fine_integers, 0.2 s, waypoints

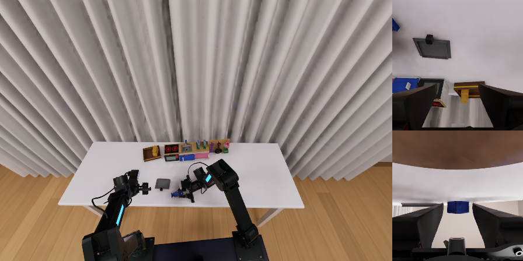R 284 74 9, -13 85 -51, -99 -15 0, 42. L 286 282 143, 59 -16 -79, 12 99 -11, 57. Camera -112 -5 1016, 68 -4 -73, -6 -100 0
28381,7441,935,-17274,14877,9882,4225,28591,28175,14343,1054,24962,-1892,5705

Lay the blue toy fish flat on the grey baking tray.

28525,5997,1689,-17288,14904,9894,4322,28344,26231,12947,492,25866,-1601,8318
